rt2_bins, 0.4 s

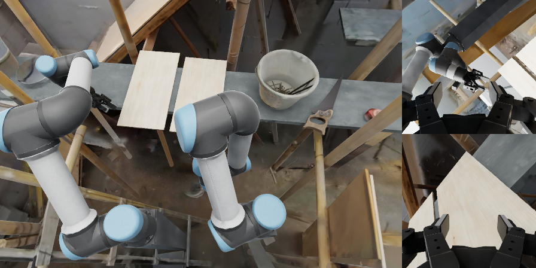R 426 -64 103, 89 -11 -44, -41 -58 -70, 60. L 499 366 179, -53 -80 -27, 65 -19 -74, 60. Camera -110 -27 1049, 45 -1 -89, -7 -100 -2

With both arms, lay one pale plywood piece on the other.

0 125 208 101 185 91 139 75 142 162 78 136 191 171 75
